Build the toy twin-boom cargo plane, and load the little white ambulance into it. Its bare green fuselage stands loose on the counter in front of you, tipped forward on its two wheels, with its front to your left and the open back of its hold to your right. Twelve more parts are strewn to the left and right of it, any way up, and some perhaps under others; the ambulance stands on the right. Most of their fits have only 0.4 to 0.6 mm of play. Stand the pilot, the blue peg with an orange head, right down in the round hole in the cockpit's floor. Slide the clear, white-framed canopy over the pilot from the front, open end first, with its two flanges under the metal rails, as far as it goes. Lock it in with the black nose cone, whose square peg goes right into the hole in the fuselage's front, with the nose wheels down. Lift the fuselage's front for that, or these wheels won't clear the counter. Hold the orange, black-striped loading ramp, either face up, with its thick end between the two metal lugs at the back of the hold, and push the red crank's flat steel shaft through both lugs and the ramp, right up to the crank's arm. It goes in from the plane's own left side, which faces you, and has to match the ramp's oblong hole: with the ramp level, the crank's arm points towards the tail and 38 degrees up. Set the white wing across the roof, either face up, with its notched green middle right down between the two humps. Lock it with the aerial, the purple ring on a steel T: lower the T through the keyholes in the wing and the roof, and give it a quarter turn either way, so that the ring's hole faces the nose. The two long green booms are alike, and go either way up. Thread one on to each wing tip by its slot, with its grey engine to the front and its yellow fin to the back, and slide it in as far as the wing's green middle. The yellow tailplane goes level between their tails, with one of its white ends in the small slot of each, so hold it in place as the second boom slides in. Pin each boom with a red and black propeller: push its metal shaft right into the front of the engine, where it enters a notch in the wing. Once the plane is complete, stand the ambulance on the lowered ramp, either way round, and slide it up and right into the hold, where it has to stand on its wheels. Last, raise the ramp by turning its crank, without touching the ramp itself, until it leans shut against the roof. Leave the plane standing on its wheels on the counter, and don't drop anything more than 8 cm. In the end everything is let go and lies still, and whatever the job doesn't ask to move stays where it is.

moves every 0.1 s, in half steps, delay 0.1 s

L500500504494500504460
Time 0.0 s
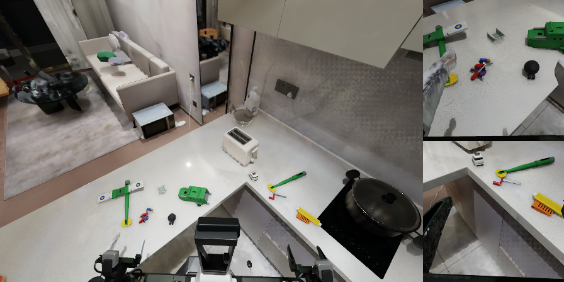C546 R583690298504518598600501496101 L419691308506518598600502494101

L500498508491502511460
L501500520475506522460
L500500530464510530465
L498506542454512535477
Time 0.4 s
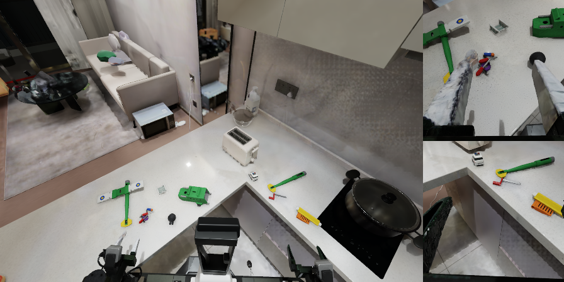C546 R583690298504518598600501496101 L418691310505529596599512492050

L499514550450518535490
L495524556448522531500
L474530562450514527500
L462544564451512521500
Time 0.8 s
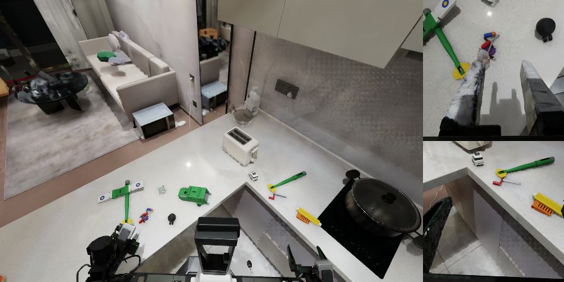C546 R583690298504518598600501496101 L418694319507559581590530470034

L474552566451522515500
L469566560452522509500
L467572560454524505500
L463588552456524499500
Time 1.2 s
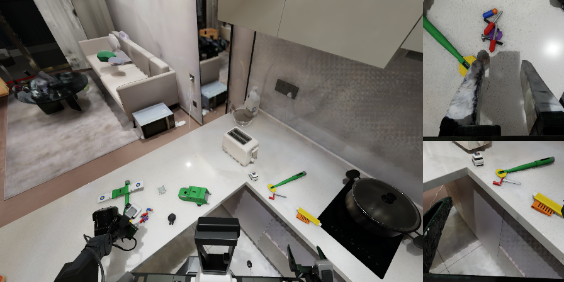C546 R583690298504518598600501496101 L413705331509582557580528447034

L461596548460526494500
L460602534463522490500
L461600526467520488500
L473574516477514489500
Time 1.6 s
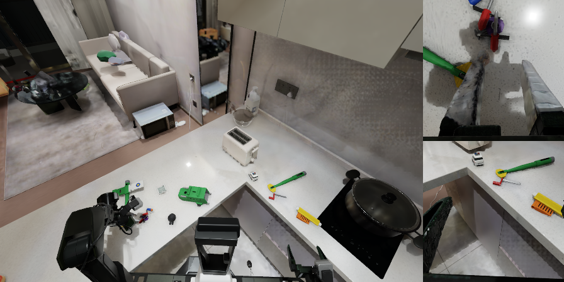C546 R583690298504518598600501496101 L406723338520593531568510427034

L483548511486508493500
L492518506496502496500
L496504506
L498500504
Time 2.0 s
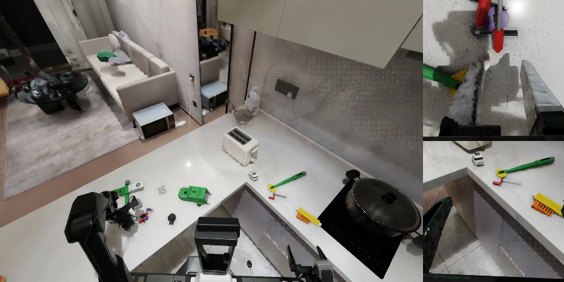C546 R583690298504518598600501496101 L403731340526594521564500423034

L498498504
L498498504
L498498504
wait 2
L502510504502502502500
L506520506
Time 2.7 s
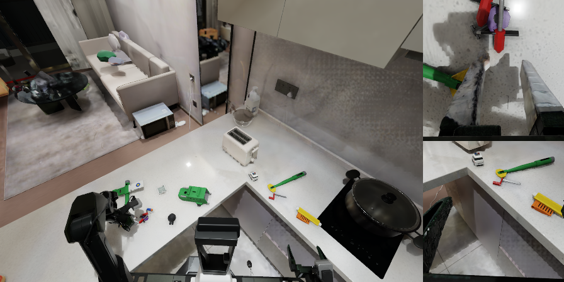C546 R583690298504518598600501496101 L403731340525594523565501424034

L512536505504502504500
L516548505504502504500
L518548503
L516542503
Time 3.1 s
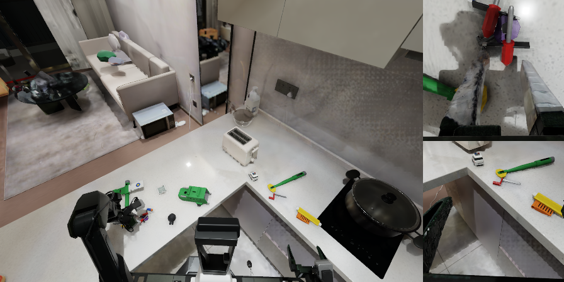C546 R583690298504518598600501496101 L404737343524593527564506424034

L510528503
L508520502
L504510498
L504504498
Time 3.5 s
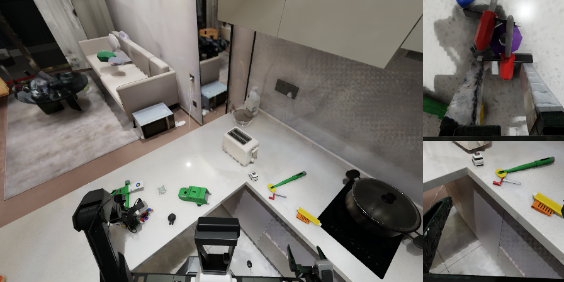C546 R583690298504518598600501496101 L406742344524593526564505424034

L504504496
L504504496
L504504496
L504504496
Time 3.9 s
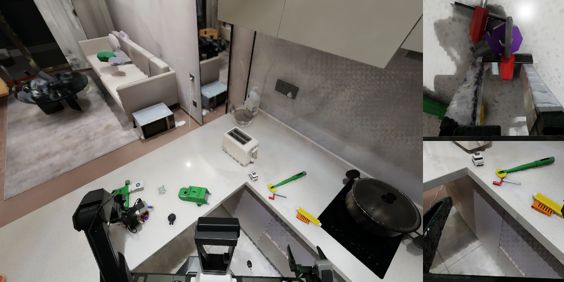C546 R583690298504518598600501496101 L406742344524593527564506424034

L504504496
L504504496
L504504496
L504504496
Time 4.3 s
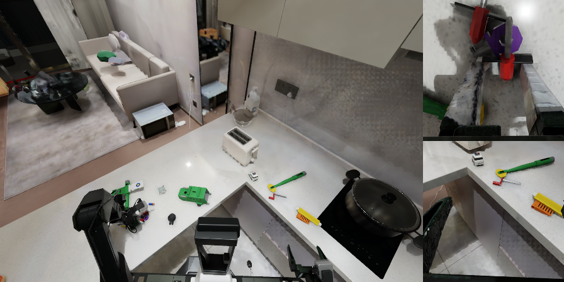C546 R583690298504518598600501496101 L406742344524593527564506424034

L504504496
L504504496
L504504496
L502504496
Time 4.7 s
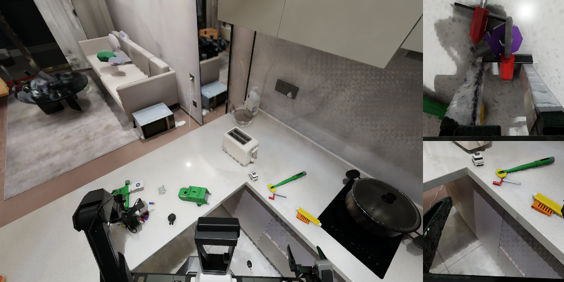C546 R583690298504518598600501496101 L406742344524593527564506423034

L502504496
L502504496500500500466
L502504498500500500466
L498502500500500502479
L496502502500500502490
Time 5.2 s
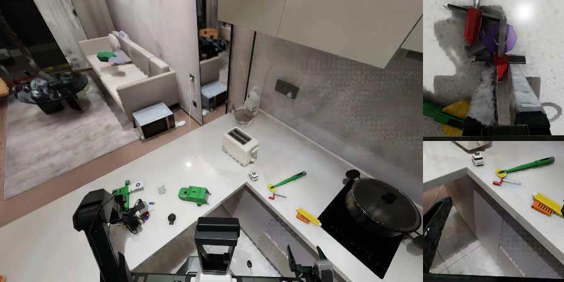C546 R583690298504518598600501496101 L407742343525593526564505423011

L496502500500500502490
L496502500500500502490
L496502502
L496502502
L496502502
L496502502
L496502500
L496502500
L496502502
L496502502
L496502502
L496502502
L496502502
L496502500
L496502500
L494494502
L492486502500498502490
L474468498494488504490
L458452496492478504490
L424448499488462509490
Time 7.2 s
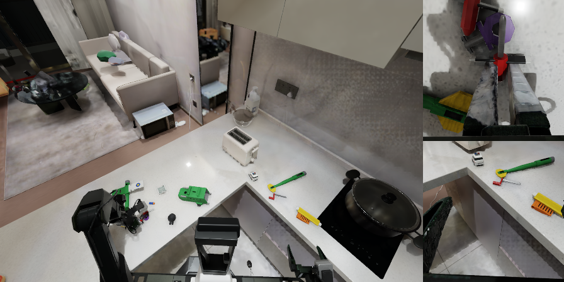C546 R583690298504518598600501496101 L405740341522595522567501426011

L401458494483450511490
L387474489479444511490
L383486489479442511490
L385506485477442509490
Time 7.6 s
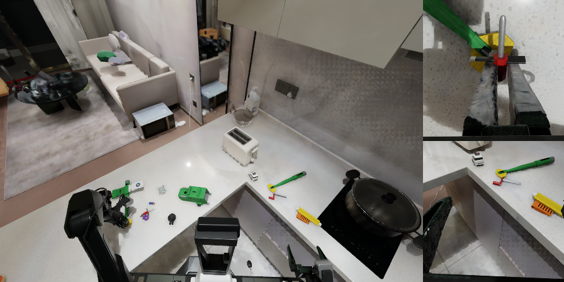C546 R583690298504518598600501496101 L387734339509599513588499452011

L389518485477444509490
L415526487482458507490
L437530492488470505490
L468526496494484502490
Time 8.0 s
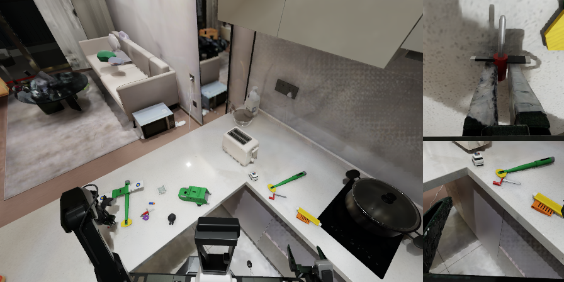C546 R583690298504518598600501496101 L368739336500600500599499483011

L486524501
L496514502
L498506502
hold
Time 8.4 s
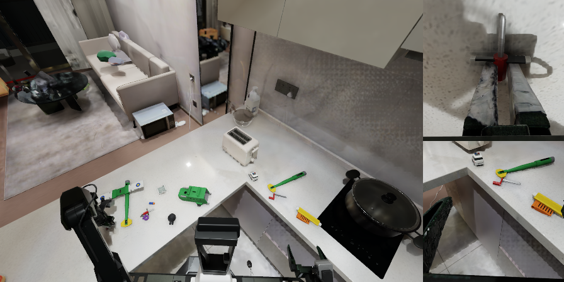C546 R583690298504518598600501496101 L365743336500600497599500488011

hold
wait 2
L498502500502500500524
L498502500502500500524
L502502500500500498518
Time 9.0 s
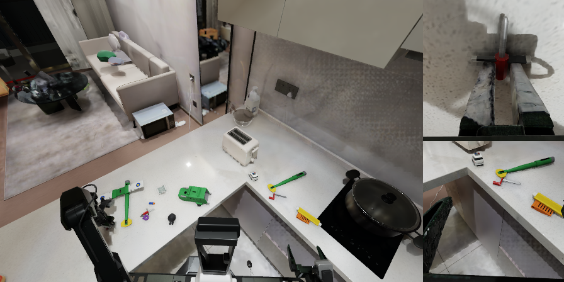C546 R583690298504518598600501496101 L365743336498600498599501488023

L508502498
L508502498
L504502498
L504502498
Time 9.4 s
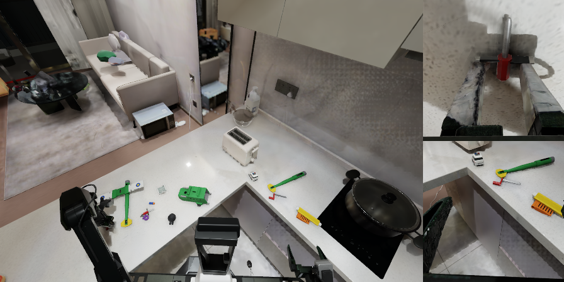C546 R583690298504518598600501496101 L364743336499600498599501488033

L502492500
L500482502502500500500
L496462504
L492444508504502504500
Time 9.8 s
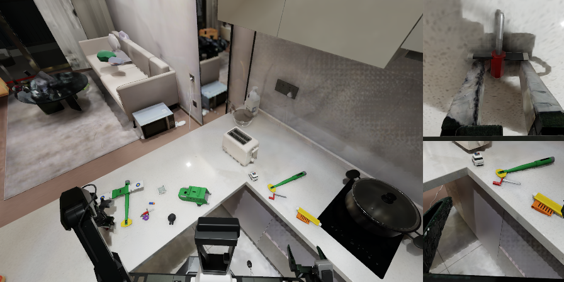C546 R583690298504518598600501496101 L366742335502600496599498488033

L507438522502516508500
L522444533503526512500
L551464543499544514500
L569476548497558514500
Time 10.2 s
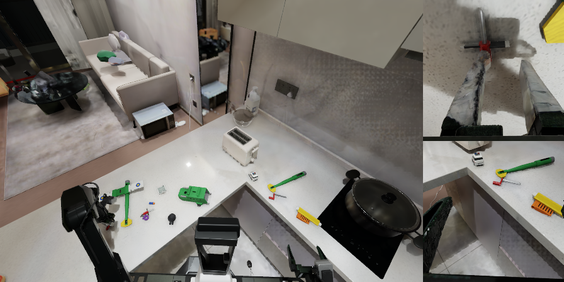C546 R583690298504518598600501496101 L370735337499600494597500476033

L581486555495566514500
L584488557495566514500
L584488559495566514500
L584488559495566514500
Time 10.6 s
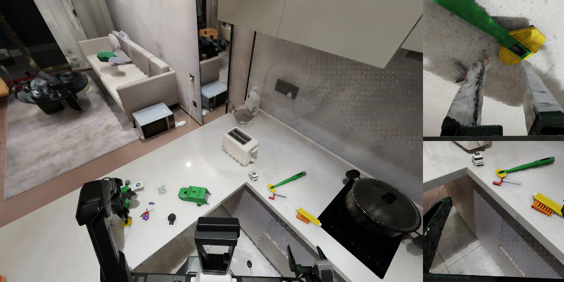C546 R583690298504518598600501496101 L385734346487599490577504437033

L586490559495566512500
L588492557495566512500
L588492559495566512500
L588490559495566512500
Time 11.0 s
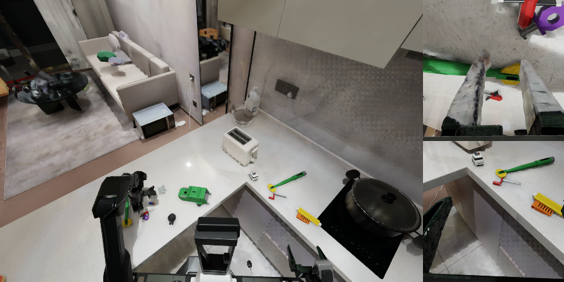C546 R583690298504518598600501496101 L402733355475597492541503409033

L584490557497562510500
L577490554497558510500
L555490541500540508500
L536492530502524504500
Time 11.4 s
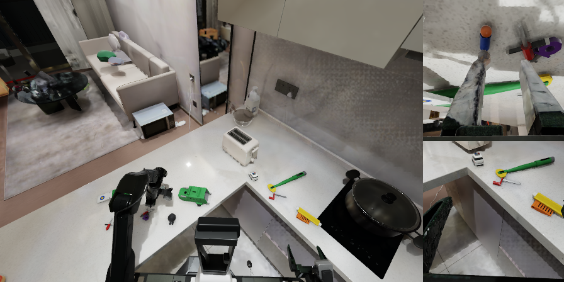C546 R583690298504518598600501496101 L417733364467594498500498400033

L515490517504510502500
L503490514
L499488510
L497488510
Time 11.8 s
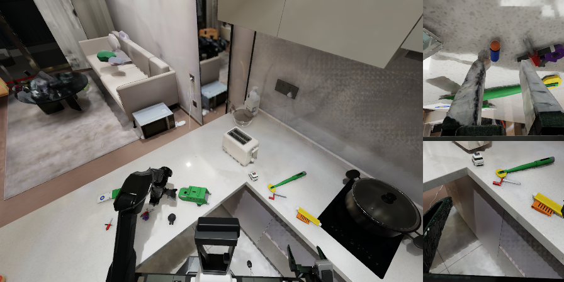C546 R583690298504518598600501496101 L420734365466594500493497400033

L497488510
L497488510
L498490508
L498492506
L498494504
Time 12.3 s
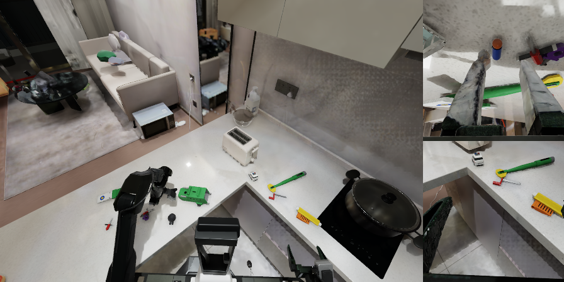C546 R583690298504518598600501496101 L420733366466594501493498400033

hold
hold
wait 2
L496510500
L492518500500502502500
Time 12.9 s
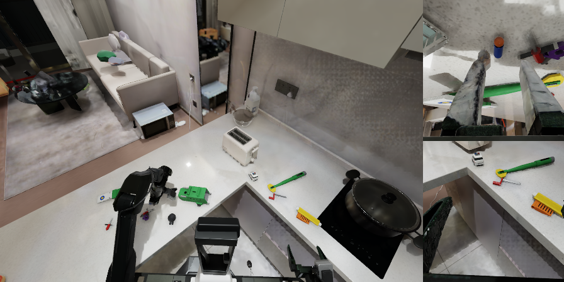C546 R583690298504518598600501496101 L420733367466594502493499400033

L484536499
L482550497496502502500
L482552493
L485546491
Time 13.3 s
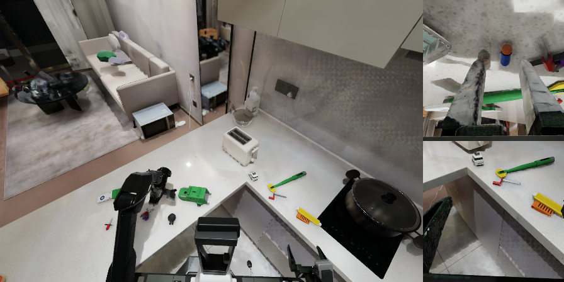C546 R583690298504518598600501496101 L418738368465594504491501400033

L490532495
L492524494
L494514494
L496510494
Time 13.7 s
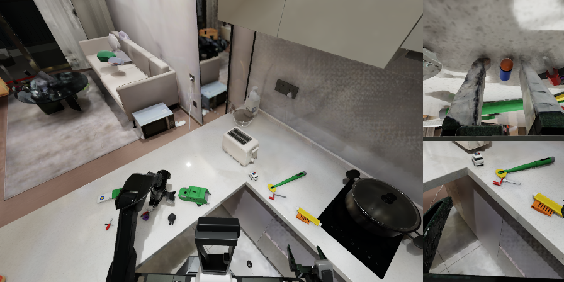C546 R583690298504518598600501496101 L417742368465594503491500400033

L496508494
L498508494
L498508494
L498508494
L498508494
L498506494
L498506494
L498506496
L498506496
L498506496
L498506496
L498506496
L498506496
L498506496
L498506496498500500467
L498506496498500500467
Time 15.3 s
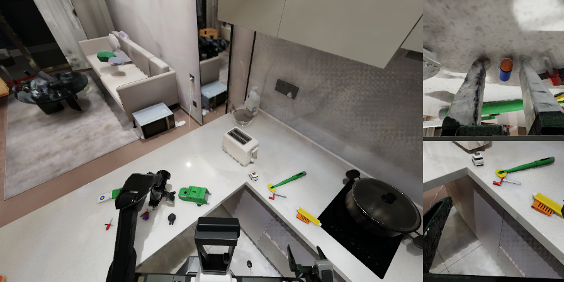C546 R583690298504518598600501496101 L416743367465593503491500400026

L500506500500500498480
L502502500500500498490
L502502502500500498490
L502502502500500498490
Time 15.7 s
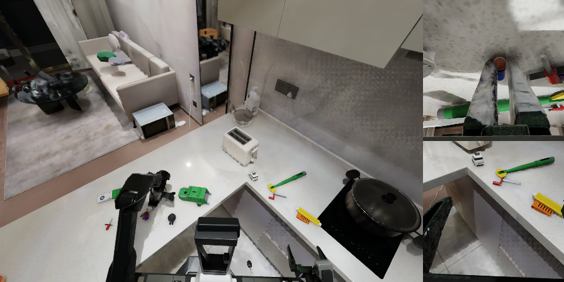C546 R583690298504518598600501496101 L416743367464593503491499400011

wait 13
L502494500502498498490
L502484502502498496490
L512466501507492486490
L524450505515486475490
L541438516526478458490
L552436525533472448490
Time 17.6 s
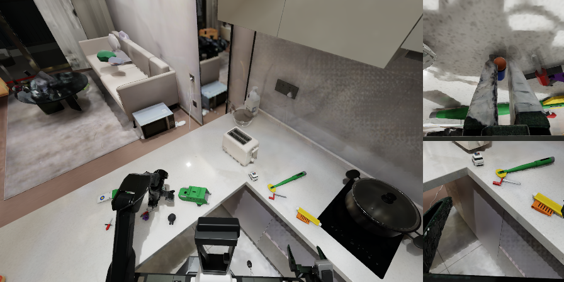C546 R583690298504518598600501496101 L419740366477597503499503400011

L554438525533472442490
L555444521531474440490
L555448521528476438490
L557452521526480434490
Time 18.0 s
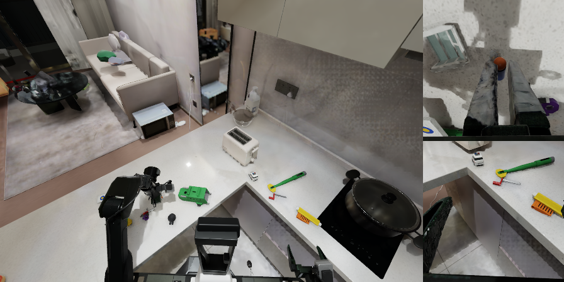C546 R583690298504518598600501496101 L431732370516597521524517404011

L557456519522486433490
L557462517520490433490
L561466516516496433490
L565470516516502431490
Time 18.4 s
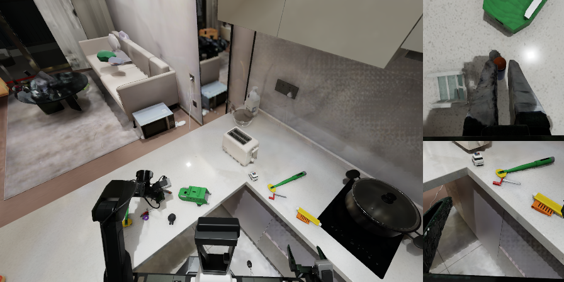C546 R583690298504518598600501496101 L443725373556575536541512410011

L569482516512512433490
L571492512508520435490
L559504513505520450490
L549514511506520464490
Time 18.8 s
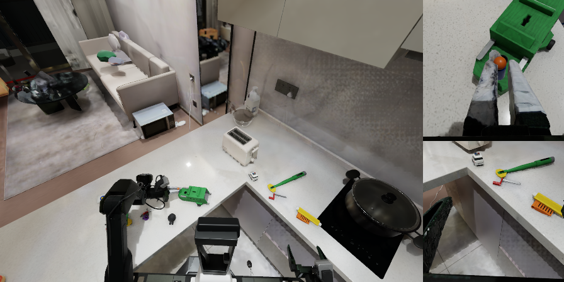C546 R583690298504518598600501496101 L455722377586539534537499407011

L534514506505514480490
L520510505506506492490
L512496503
L510486503
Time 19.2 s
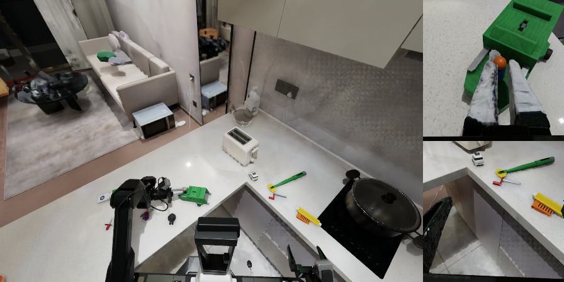C546 R583690298504518598600501496101 L459727377592527529531495405011

L510486501
L508486502
L508486502
L508486502
L508488502
L504490502
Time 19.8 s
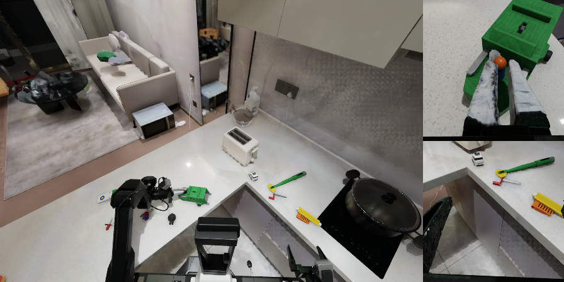C546 R583690298504518598600501496101 L460726377592527528531495405011

L502492502
L500496502
hold
hold
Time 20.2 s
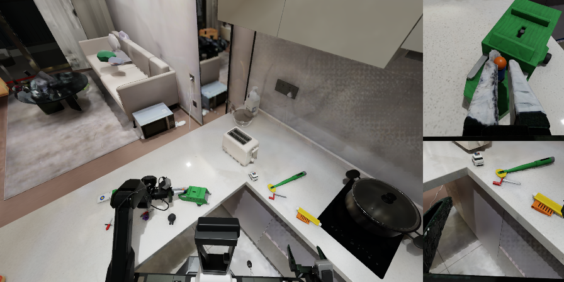C546 R583690298504518598600501496101 L461725378592526528530496405011

hold
L502504500
L504508498504500500490
L504512498
L504516498
L504516498
L502510498
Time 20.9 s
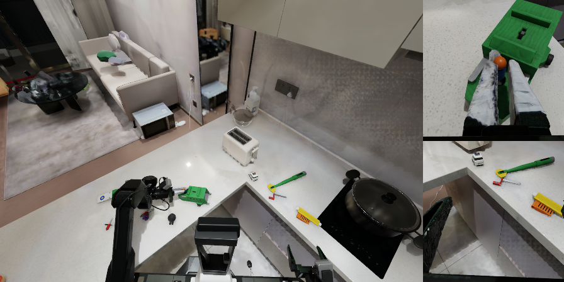C546 R583690298504518598600501496101 L461726378593525529530499405011

L500508498
L498508498
L498508498
L498508500
L500506500
L500504500
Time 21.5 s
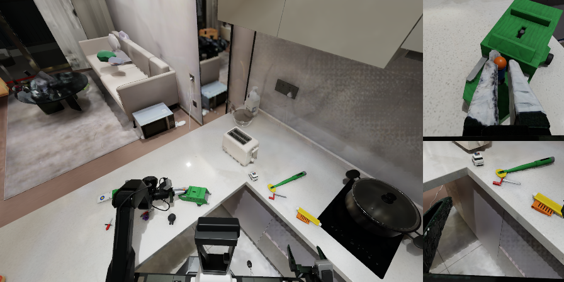C546 R583690298504518598600501496101 L462726378592525529530498405011

hold
hold
L500502500500500500508
L500502502
L500504502
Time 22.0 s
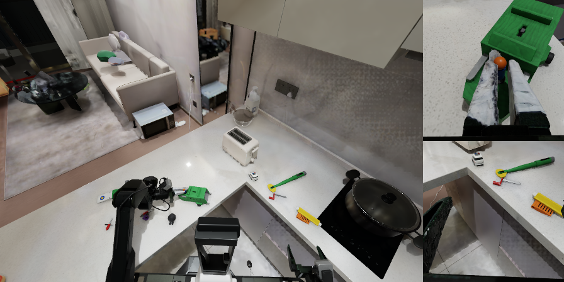C546 R583690298504518598600501496101 L461727378592525529530498405011

L500504502
L502510500
L502514502
L502514500
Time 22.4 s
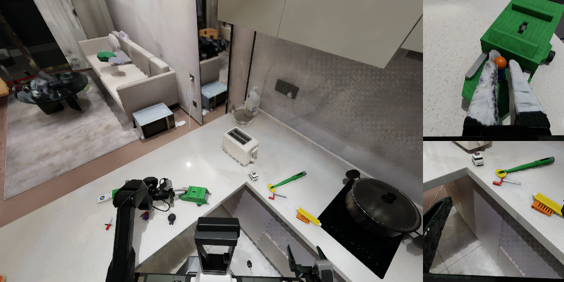C546 R583690298504518598600501496101 L462728378592525529530498405011

L502512500
L500506500
L500504500
hold
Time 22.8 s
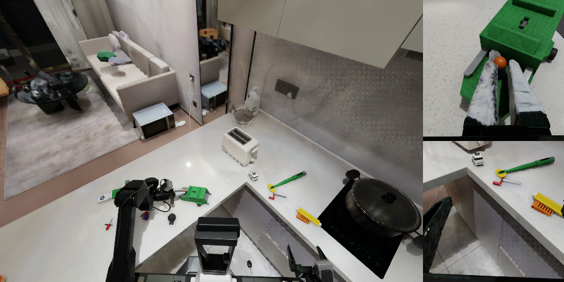C546 R583690298504518598600501496101 L462730378592525529530498405011

hold
L502502502497500514504
L504502502494500526500
L500496500495500518500
L494498500
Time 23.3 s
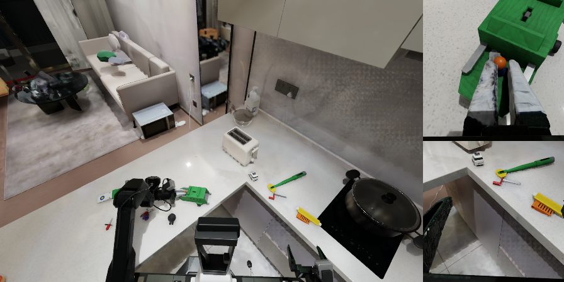C546 R583690298504518598600501496101 L462732378589536528530498405011

L496500500
L494500500
L494500500
L496500500
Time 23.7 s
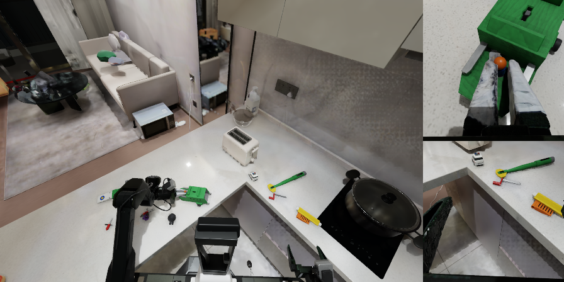C546 R583690298504518598600501496101 L462732378589537528530499405011

L496500500
L496500500
L494500500
L494500500
L496500500
L496500500
L496500502
